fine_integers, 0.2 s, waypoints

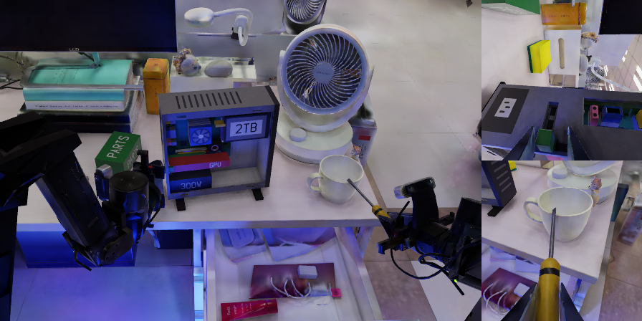R 366 -303 87, 78 46 -42, 51 -86 0, 18. L 421 158 104, 99 -3 -15, 15 0 99, 27. Camera -246 -40 699, 77 4 -64, 9 -99 5
36556,-30304,8732,-23405,-6480,-15033,1759,42107,15777,10357,13325,12928,11131,2671

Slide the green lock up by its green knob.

36536,-30300,8724,-23367,-6463,-15005,0,41077,15718,12780,13555,12930,11069,2736
